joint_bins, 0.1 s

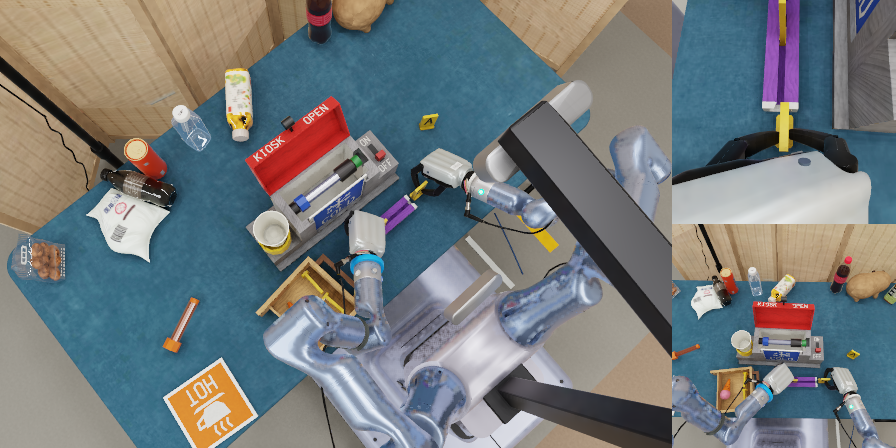R joints 17 -84 18 -107 -52 53 -32, 337 -207 34, -2 51 -86, 100 3 0, 6, tips -2 86 126, 1 117 132, -11 89 83, -29 88 79, -49 93 78. L joints -89 -97 5 -109 20 71 60, 331 -17 52, 1 0 -100, 64 -77 1, 21, tips 8 72 133, 10 117 139, 16 85 84, 33 86 78, 51 92 73. Camera 204 194 1292, 16 -15 -98, -66 -75 1

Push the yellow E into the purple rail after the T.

127 125 128 128 127 130 128 0 128 128 128 128 128 128 128 128 128 128 128 128 128 128 128 128 128 128 128 128 128 128 0 128 128 128 128 128 128 128 128 128 128 128 128 128 128 128
